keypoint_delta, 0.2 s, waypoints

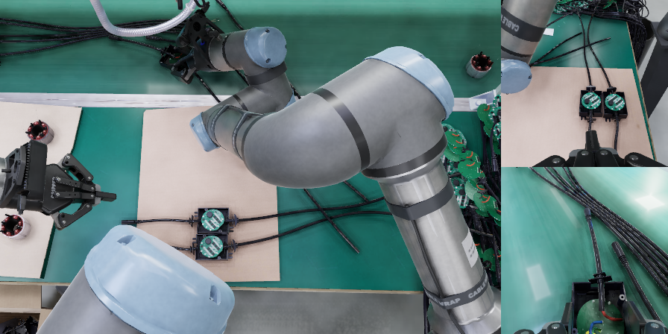R -196 966 622, -69 64 34, 44 -1 90, 52. L -265 787 231, 76 65 5, 7 0 -100, 0. Camera 973, -2 94 34, 100 2 0

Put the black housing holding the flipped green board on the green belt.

R501504501518499536483499465 L500501500500499505500499496
